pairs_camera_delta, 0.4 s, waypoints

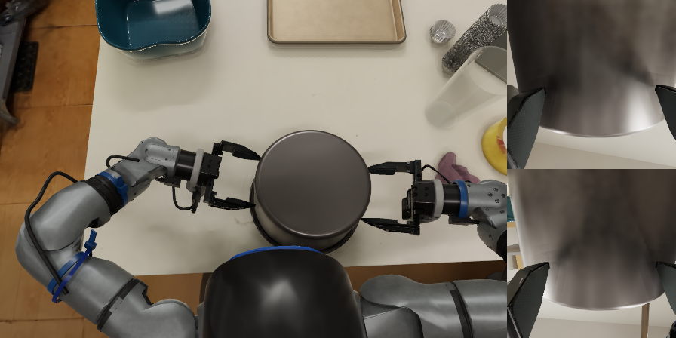R 195 43 538, -96 -4 29, -14 93 -34, 82. L -2 20 554, 95 22 20, 14 -92 37, 82. Camera 665, 0 -29 -96

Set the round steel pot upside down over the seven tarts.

R: position x=+0 y=+12 z=+1 rotation rx=+3.7 ry=-0.1 rz=-1.5 | L: position x=+20 y=+11 z=-10 rotation rx=+5.4 ry=+0.9 rz=+3.2
